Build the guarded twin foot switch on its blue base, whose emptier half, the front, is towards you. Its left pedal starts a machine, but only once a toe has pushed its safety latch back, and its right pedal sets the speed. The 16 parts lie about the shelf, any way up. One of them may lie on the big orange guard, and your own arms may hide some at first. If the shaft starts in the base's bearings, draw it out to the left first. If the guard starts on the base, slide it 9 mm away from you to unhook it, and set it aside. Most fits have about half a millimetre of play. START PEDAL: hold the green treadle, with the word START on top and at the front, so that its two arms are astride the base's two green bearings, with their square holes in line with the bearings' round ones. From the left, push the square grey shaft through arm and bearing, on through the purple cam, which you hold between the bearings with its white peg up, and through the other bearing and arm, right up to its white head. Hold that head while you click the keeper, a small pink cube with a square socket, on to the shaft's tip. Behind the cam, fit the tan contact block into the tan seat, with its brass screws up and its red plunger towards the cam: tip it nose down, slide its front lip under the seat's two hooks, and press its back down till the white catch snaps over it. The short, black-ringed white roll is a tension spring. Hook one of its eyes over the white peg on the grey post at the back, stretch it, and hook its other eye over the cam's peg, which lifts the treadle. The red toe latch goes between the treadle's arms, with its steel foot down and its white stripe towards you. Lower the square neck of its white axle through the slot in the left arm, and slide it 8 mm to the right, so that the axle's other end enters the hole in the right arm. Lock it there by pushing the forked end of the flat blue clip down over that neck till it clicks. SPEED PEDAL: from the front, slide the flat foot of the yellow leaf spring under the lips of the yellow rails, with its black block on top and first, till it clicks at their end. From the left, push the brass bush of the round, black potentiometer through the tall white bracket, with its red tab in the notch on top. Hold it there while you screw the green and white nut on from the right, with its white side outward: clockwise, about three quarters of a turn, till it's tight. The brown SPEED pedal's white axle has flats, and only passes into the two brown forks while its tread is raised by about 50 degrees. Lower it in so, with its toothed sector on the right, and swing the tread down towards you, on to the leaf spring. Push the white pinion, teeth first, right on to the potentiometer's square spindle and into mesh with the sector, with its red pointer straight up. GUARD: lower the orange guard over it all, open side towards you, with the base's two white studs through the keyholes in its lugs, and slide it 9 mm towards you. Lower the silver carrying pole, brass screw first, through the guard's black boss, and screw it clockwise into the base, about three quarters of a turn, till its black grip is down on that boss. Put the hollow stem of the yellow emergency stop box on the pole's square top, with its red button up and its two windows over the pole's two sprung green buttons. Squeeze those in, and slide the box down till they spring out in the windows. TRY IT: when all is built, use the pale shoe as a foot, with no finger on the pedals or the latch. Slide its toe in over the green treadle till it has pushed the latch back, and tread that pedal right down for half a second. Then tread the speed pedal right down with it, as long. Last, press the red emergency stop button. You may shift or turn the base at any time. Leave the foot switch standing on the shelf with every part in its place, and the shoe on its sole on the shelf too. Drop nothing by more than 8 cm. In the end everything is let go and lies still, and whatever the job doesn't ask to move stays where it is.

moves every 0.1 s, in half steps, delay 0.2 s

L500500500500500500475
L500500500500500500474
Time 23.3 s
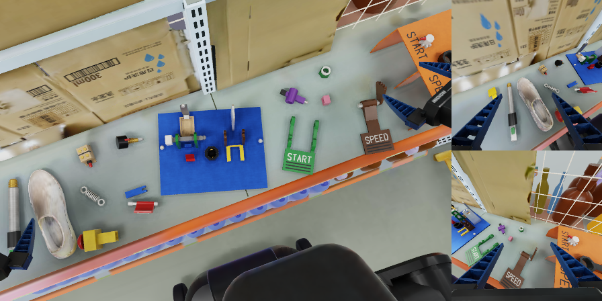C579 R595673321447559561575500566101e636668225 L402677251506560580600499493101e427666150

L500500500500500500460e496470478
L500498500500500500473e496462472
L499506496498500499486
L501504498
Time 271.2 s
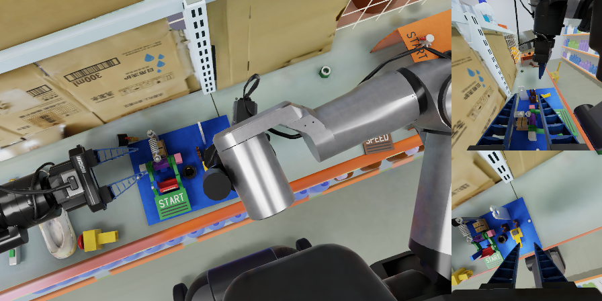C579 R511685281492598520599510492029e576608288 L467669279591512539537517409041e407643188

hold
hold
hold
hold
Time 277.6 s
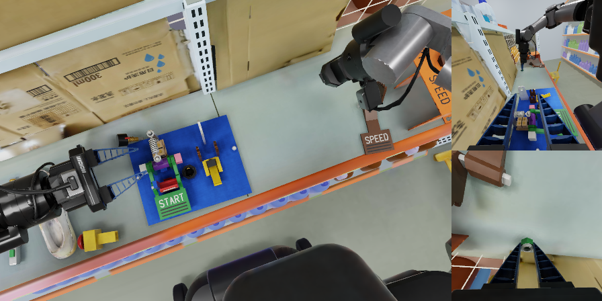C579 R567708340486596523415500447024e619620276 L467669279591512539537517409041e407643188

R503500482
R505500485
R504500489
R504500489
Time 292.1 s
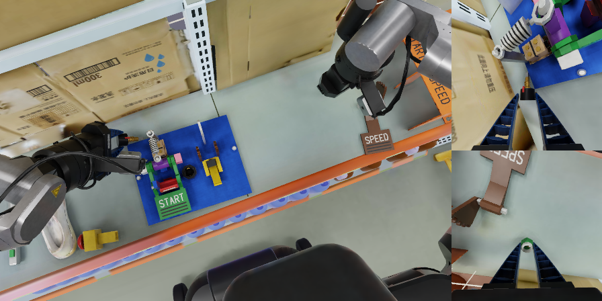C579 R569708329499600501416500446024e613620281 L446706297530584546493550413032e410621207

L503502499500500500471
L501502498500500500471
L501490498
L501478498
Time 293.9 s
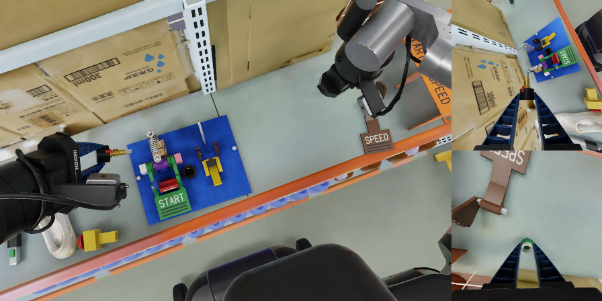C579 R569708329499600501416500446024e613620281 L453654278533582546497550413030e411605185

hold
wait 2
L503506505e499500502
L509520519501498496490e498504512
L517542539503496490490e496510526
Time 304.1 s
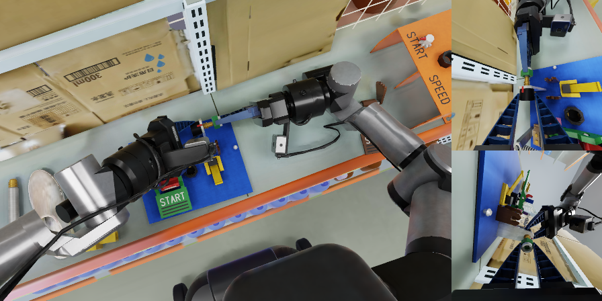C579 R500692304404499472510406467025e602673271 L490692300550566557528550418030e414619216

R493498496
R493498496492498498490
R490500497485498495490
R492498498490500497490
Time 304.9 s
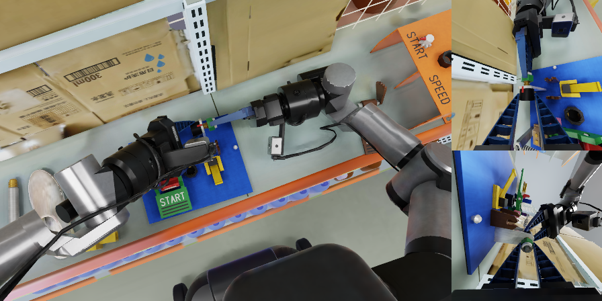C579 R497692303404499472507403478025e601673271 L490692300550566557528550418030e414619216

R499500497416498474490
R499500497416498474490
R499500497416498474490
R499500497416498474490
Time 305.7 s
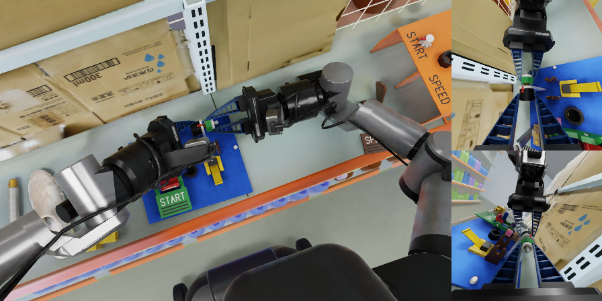C579 R496693302404499471475456586024e603667275 L490692300550566557528550418030e414619216

R501500498452498485490
R502500501491498495490
hold
hold
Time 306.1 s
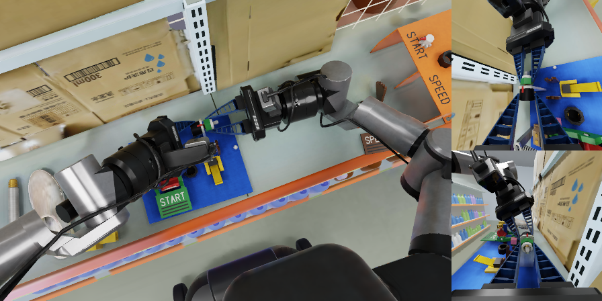C579 R496693302404499471472493596024e603666276 L490692300550566556528550418030e414619216

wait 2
R502498501500500500522
R502498501500500500522
R500500500500500500518
hold
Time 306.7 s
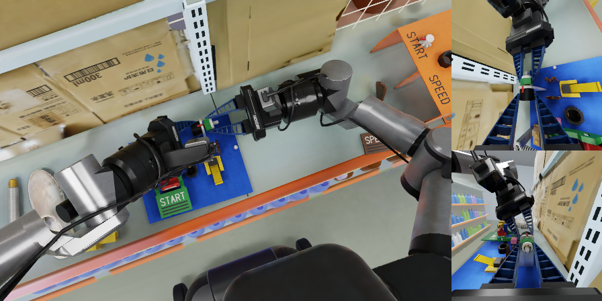C579 R496693302404499471471493596035e603665277 L490692300550566556528550418030e414619216

hold
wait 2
R499498497542500513500
R499498497586502527500
R501500498597502531500
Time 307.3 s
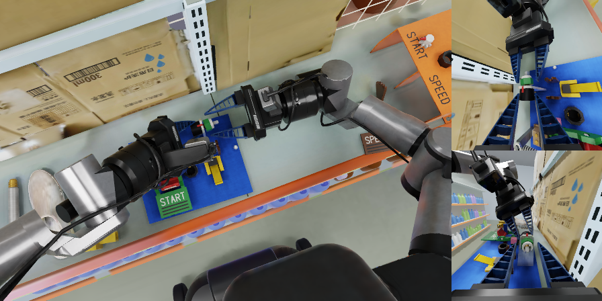C579 R496692302404500471472486595045e603666276 L490692300550566556528550418030e414619216

R503502499597502531500
R502500501597500531500
R502500501597502531500
R499500502597502531500
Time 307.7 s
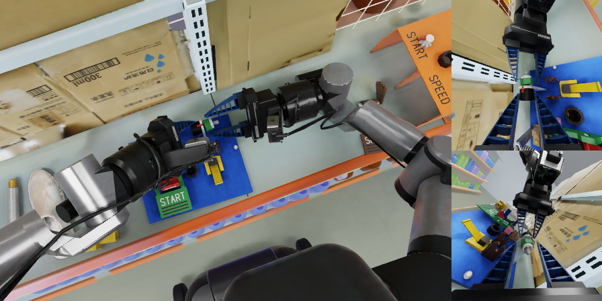C579 R496692302404500471482421559045e603670273 L490692300550566556528550418030e414619216

R500500500597502531500
R501500503597502531500
R501500503597502531500
R497500501555500517500
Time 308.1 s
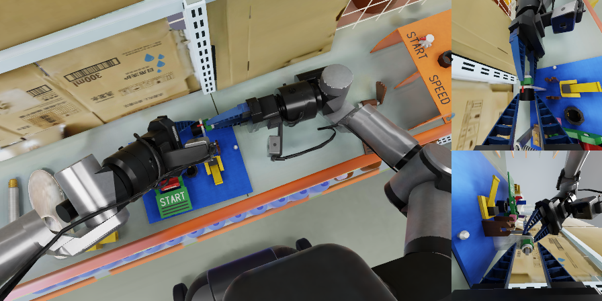C579 R496692302404500471507402479045e600674271 L490692300550566556528550418030e414619216

R494498498511498504500
R492498498
R494498498
hold
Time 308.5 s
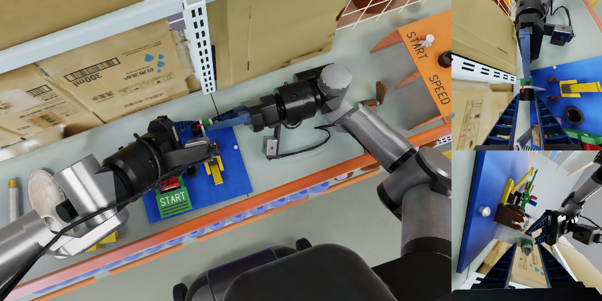C579 R495692302404499470514411457045e598676270 L490692300550566556528550418030e414619216

R500500500500500500460
R500500500500500500460
R500500500500500500469
R498500499500500500476
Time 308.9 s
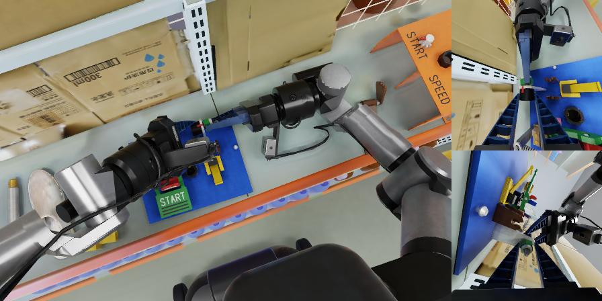C579 R495692302405500470514411457028e598676270 L490692300550566556528550418030e414619216

R498500499500500500476
R500500500500500500476
R500500500458500487490
R500500500414500473490
R500500500403498468490
R500500500403498468490
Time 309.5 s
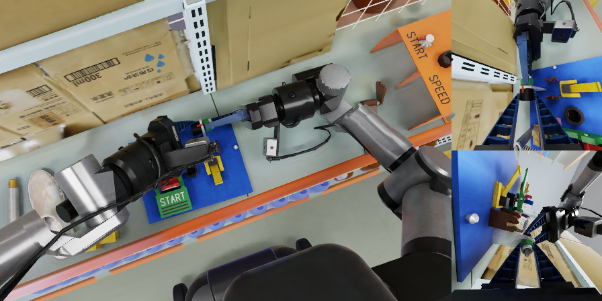C579 R495692301404499470505401488025e599675271 L490692300550566556528549418030e414619216

R500500500403500469490
R500500500403500469490
R502500501403498468490
R502500501403498468490
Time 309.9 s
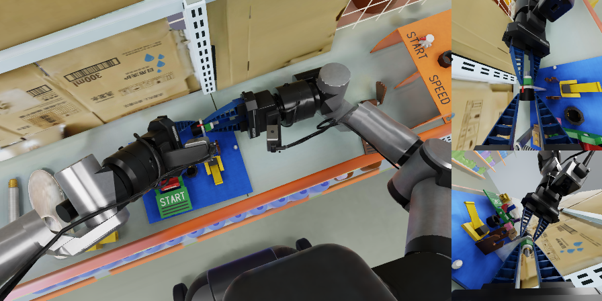C579 R495692301405499470485415551025e601671273 L490692300550566556528549418030e414619216

R502500501403500468490
R502502501403500468490e503482511
R502502501445500483490e500492506
R502500501489500496490
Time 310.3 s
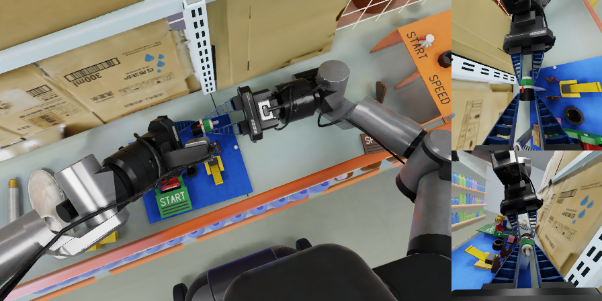C579 R494692301405499470471478593025e602667276 L490692300550566556528549418030e414619216

hold
hold
hold
hold
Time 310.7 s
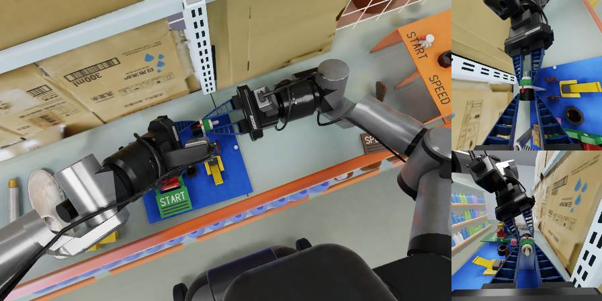C579 R494692301405500470470493595025e602666277 L490692300550566556528549418030e414619216

hold
R502502501500500500522
R502502501500500500522
R502502501500500500518
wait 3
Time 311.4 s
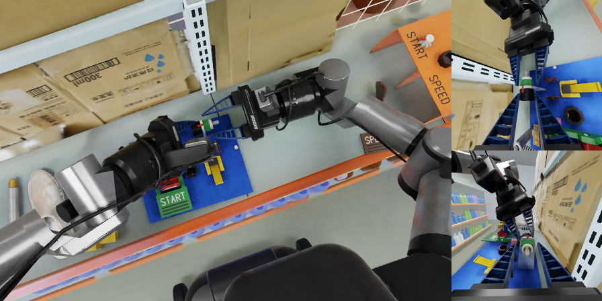C579 R495692301405500470470493595045e602666277 L490692300550566556528549418030e414619216

hold
R500500500538500512500
R498500499578500525500
R498498499587500529500
R499498497587500529500
R500498500589502530500
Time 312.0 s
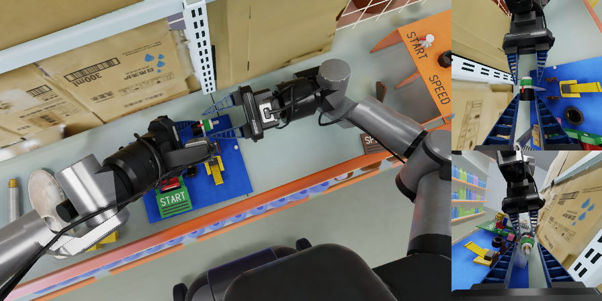C579 R495692302405501469473454585045e602667276 L490692300550566556528549418030e414619216

R500498500589500530500
R500498500549500517500
R499498502509502505500
hold
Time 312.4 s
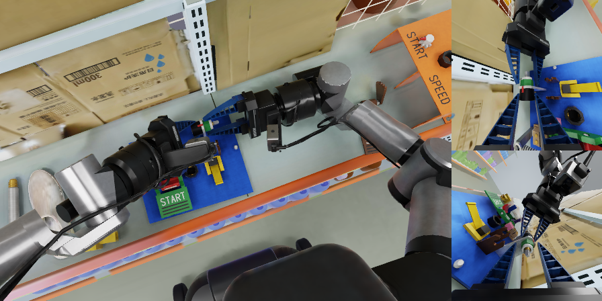C579 R495692301405500469488409538045e601671273 L490692300550566556528549418030e414619216

hold
R500498500500500500460
R500498500500500500460
R500500500500500500469
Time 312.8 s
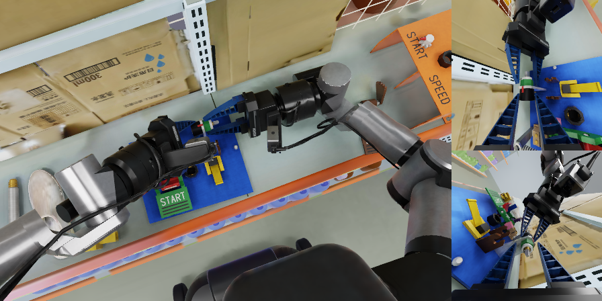C579 R495692301405500470488409539038e601672273 L490692300550566556528549418030e414619216

R500500500500500500476
R500500500500500500476
R500498500500500500476
R500498500468500490490
R500500500437500480490
R500500500429500478490
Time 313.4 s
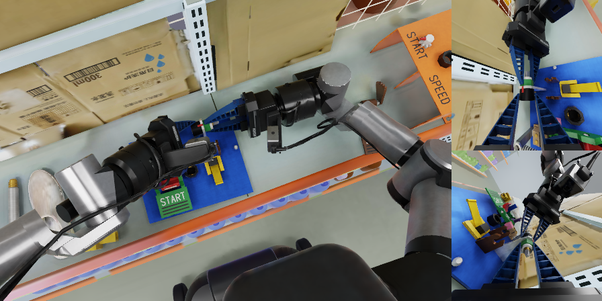C579 R495692301405500470487411543025e601672273 L490692300550566556528549418030e414619216

R502500501429500478490
R502500501460500487490
R500500500490500497490
hold
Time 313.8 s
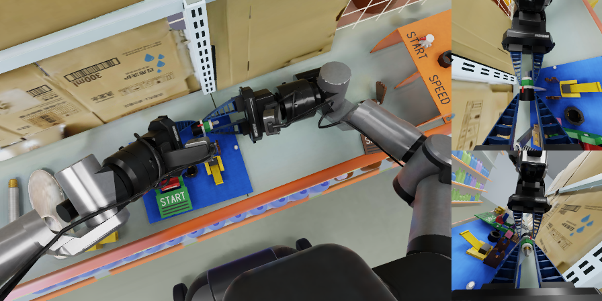C579 R495692301404499470476443579025e602669274 L490692300550566556528550418030e414619216

hold
R500500500500500500514 L500500500500498500514
R500500500500500500514 L500500500500498500511
R500500500500500500512 L500500500500500500509
L496504499
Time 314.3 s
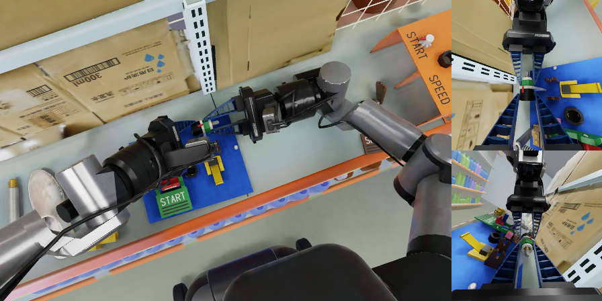C579 R495692301405499470476445580031e602669274 L490692300550565557529549418035e414619216

L496504499
L496504501
L496504501
R508500502 L492500498
R513500504 L491498495
R515500505 L489496495
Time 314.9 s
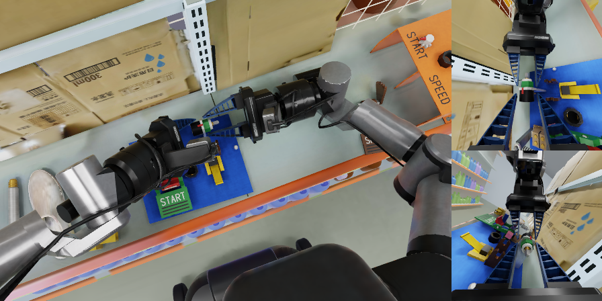C579 R495692301405499470476445580038e602669274 L491692299551565557529549418040e414619216

R513500504 L491494495
R513500504 L490496497
R513500506 L492496498
R511502505 L492498498
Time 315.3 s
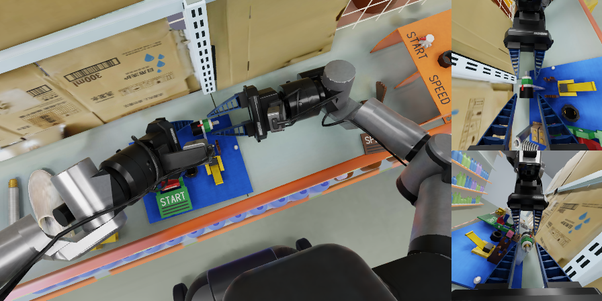C579 R498692302405499470475445580038e603668274 L490691298550565557529549418040e413618215

R510502503e500510494 L495496496
R510500503e500510492 L495498496
R508498502 L492498498
R508500502 L492498498
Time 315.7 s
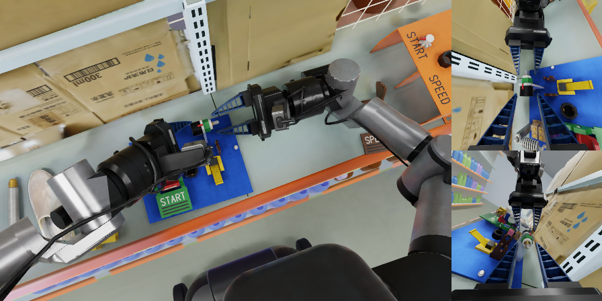C579 R500692303405500470475445580038e604669274 L489689297551565557529549418040e413617213

R510502503 L492496498
R511502504 L494496498
R510500503 L492498498
R510500503 L493498496
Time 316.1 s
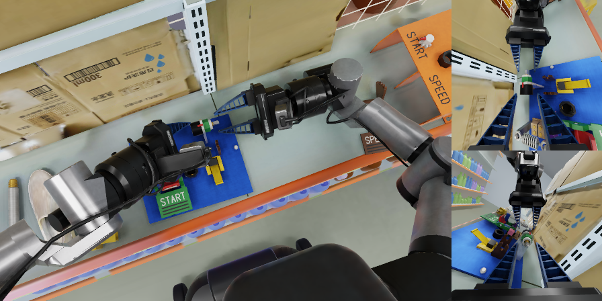C579 R501692303405499470475445580038e604669273 L488689297550565557529549418040e413616212

R510500503 L492498498
R507502504 L494498498
R505502504 L496500501
R502500501
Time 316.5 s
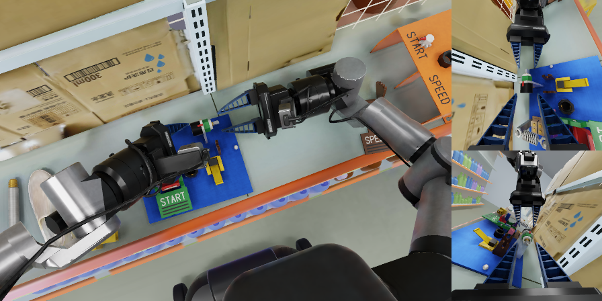C579 R503692304405500470475445580038e605669273 L488688296550565557529549418040e412616211

hold
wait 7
R506494495508496496500e507488504
R519480485529486486500e527456515
R540466473555474473500e550416522
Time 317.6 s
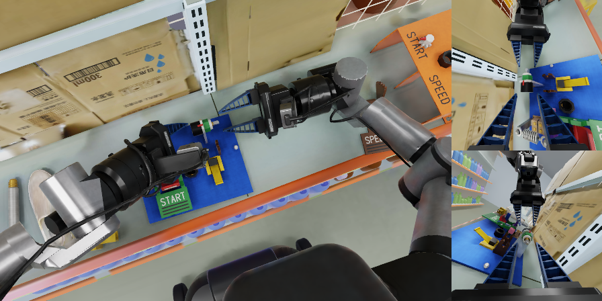C579 R504692304405500470475444579038e606667273 L487688296550565557529549418040e412616211

R558460468569468467500e561390519
R569468467571468466500e563382507
R565478472562474469500e552396495
R545486483540484479500e534432492
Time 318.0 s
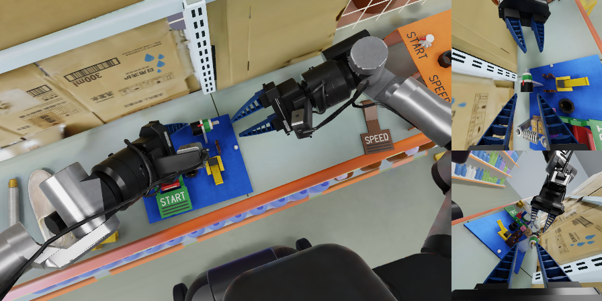C579 R513687298414531460451427547038e615653276 L487688296550565557529549418040e412616211

R519494491516492490500e512470495
R503498497
R500500500
hold
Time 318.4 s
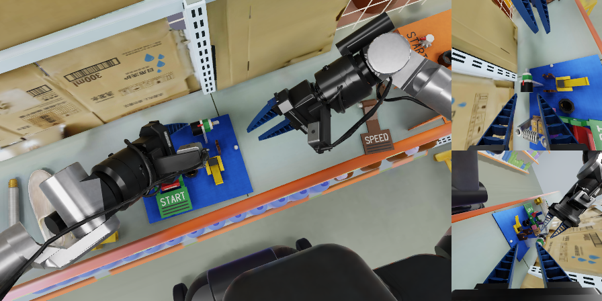C579 R521685295423551461438425524038e621640275 L487688296550565557529549418040e412616211

hold
R501500496504496499500e500498500
R511506485518484497500e502488501
R525514468538466493500e506476500
R540520458554450488500e509466497
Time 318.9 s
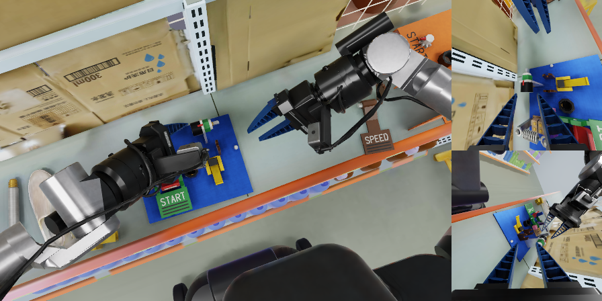C579 R522686294426554460437425517038e621638275 L487688296550565557529549418040e412616211

R557524457566436485500e510460495
R571528466572426483500e513454492
R584526480577418480500e514448488
R593520498579412476500e516446484
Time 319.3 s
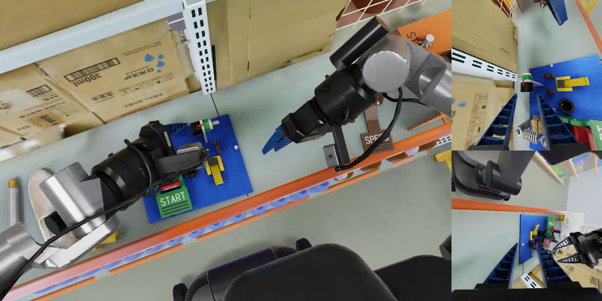C579 R531691287446575462434434463038e623633274 L487688296550565557529549418040e412616211

R598510516576412471500e517448480
R595496530573412468500e516452476
R586482541567416467500e517456474
R574472546561424467500e515460473
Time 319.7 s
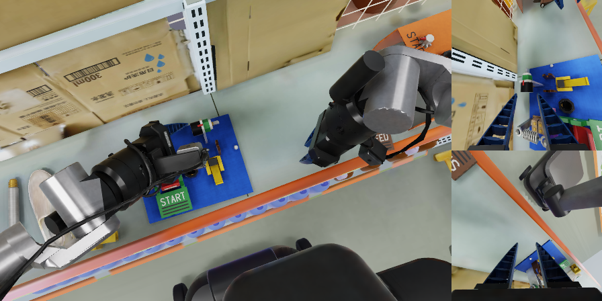C579 R551695288480597488472483406038e626623271 L487688296550565557529549418040e412616211

R560464544554436467500e514466475
R547464536542448471500e511474478
R530468526530462478500e508480482
R518478516519480487500e505488489
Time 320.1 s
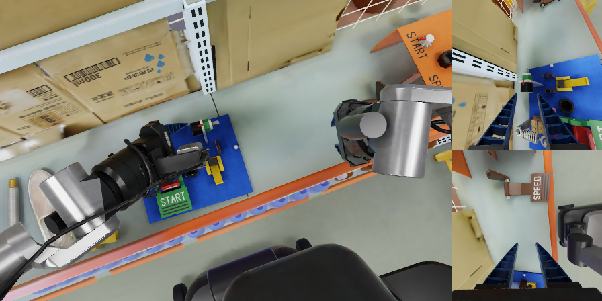C579 R566690297501597525525524406038e629615266 L487688296550565557529549418040e412616211

R506490508508492494500e501496496
hold
hold
hold
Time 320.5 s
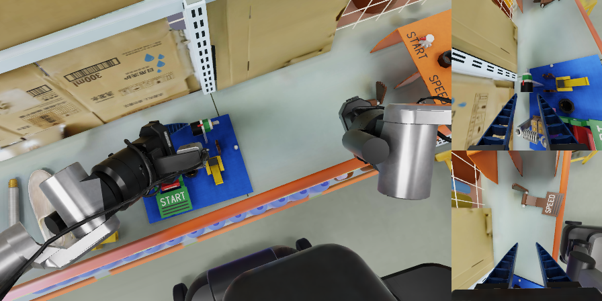C579 R569686300505593536539531413038e630613264 L487688296550565557529549418040e412616211

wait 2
R501500503502498501500e501498496
R503504511504496499500e504498495
R510510522507494498500e507498492
R513514533511490497500e508498488
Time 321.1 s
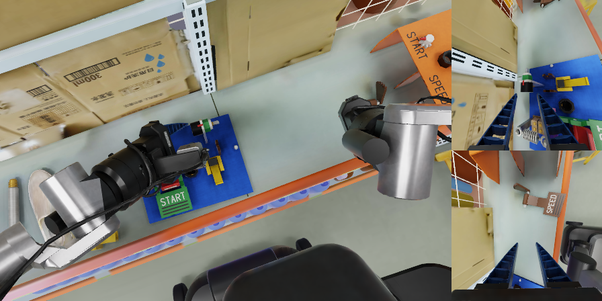C579 R569686301505592538541533415038e630613263 L487688296550565557529549418040e412616211

R521520540514486494500e512496483
R528524544514482490500e512496481
R534524546516478488500e514494477
R537522549519474487500e517494474
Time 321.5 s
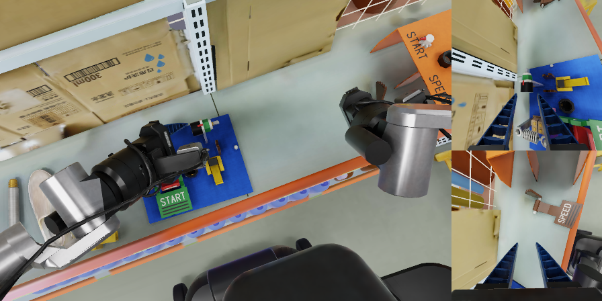C579 R571689309503588547549539422038e632612261 L487688296550565557529549418040e412616211

R544526539517470480500e515494471
R546530533517466478500e515492471
R547530525516464476500e515490467
R549532511513462473500e515490467
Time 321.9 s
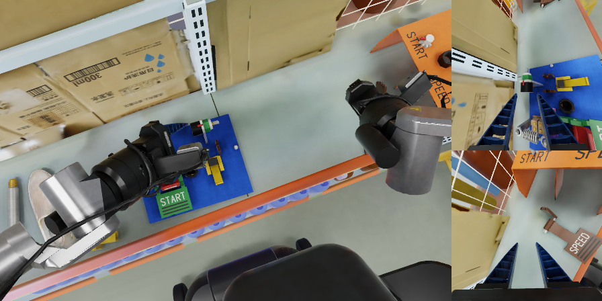C579 R578692320501580560569543442038e634611256 L487688296550565557529549418040e412616211

R546534502511460472500e513490466
R543534490509458471500e513490466
R537532482506458473500e511490466
R533532475504460474500e510490468
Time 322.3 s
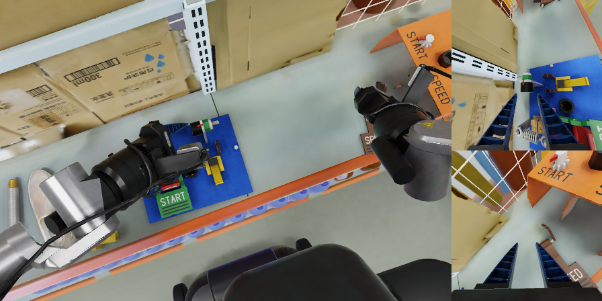C579 R586698323496573568590532471038e637609250 L487688296550565557529549418040e412616211

R530532470501464475500e507490471
R527530467501466477500e506490475
R524528464498470480500e503490476
R520526462497476484500e502492480
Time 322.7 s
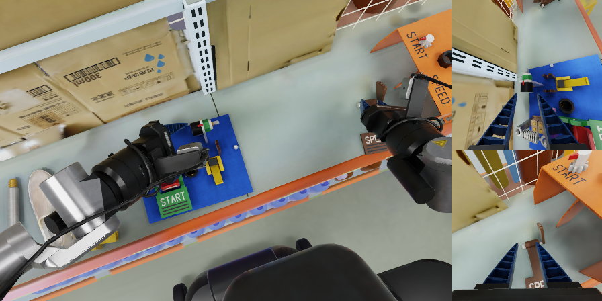C579 R591703318488572569599515502038e639607244 L487688296550565557529549418040e412616211

R515518473497482489500e502494486
R510514480498490493500e500496492
R507506492e501498498
R504504495
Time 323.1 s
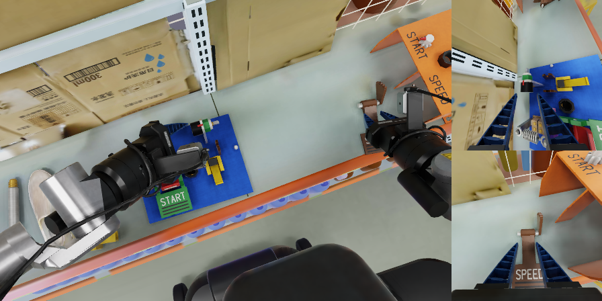C579 R593707313484574566598504518038e640606241 L487688296550565557529549418040e412616211

hold
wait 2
R501504498
R500508500
R499512504
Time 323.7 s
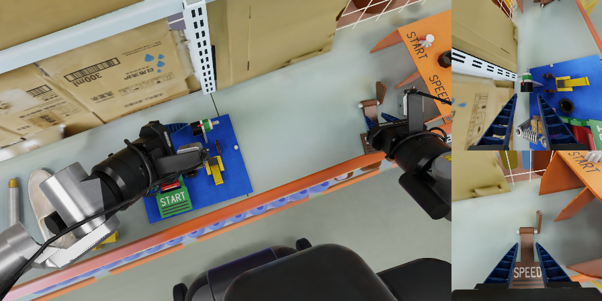C579 R594708312485574566598504519038e639606241 L487688296550565557529549418040e412616211

R500512506
R498510508
R498508508
R498506508
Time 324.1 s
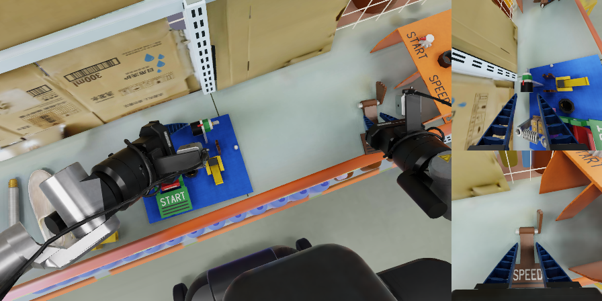C579 R594710313485574566598504519038e639607242 L487688296550565557529549418040e412616211

R500506508
R498504506
R499502502500500500462
R499500502500500500462
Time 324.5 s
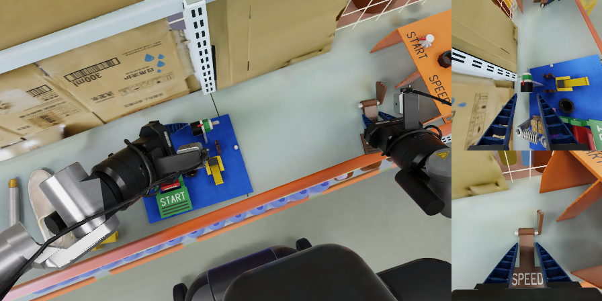C579 R594711314485574565598504519038e639608244 L487688296550565557529549418040e412616211

R499500502500500500471
R499500502500500500471
R497500501500500500471
R497488501
R497476501
